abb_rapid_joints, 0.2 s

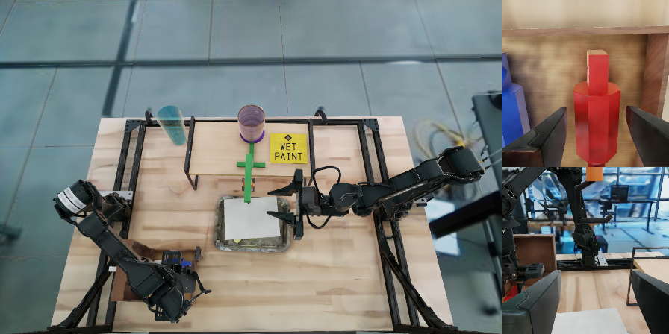R joints 14 76 31 43 16 0, -42 -55 248, 6 100 -1, 100 -6 0, 50. L joints -48 107 69 -52 0 -47, -240 241 37, 1 -1 -100, -100 1 -1, 43. Camera -300 -7 1038, 42 1 -91, 0 -100 -1
T_ROB_R: MoveAbsJ [13.7,76.3,31.0,43.4,16.0,0.1], vmax, fine, tool0;
T_ROB_R: g_MoveTo 49.8;
T_ROB_L: MoveAbsJ [-48.3,107.2,68.7,-52.3,0.2,-46.6], vmax, fine, tool0;
T_ROB_L: g_MoveTo 42.5;

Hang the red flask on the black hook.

T_ROB_R: g_MoveTo 50.3;
T_ROB_L: MoveAbsJ [-48.3,108.2,67.3,-49.9,0.3,-46.6], vmax, fine, tool0;
T_ROB_L: g_MoveTo 39.1;
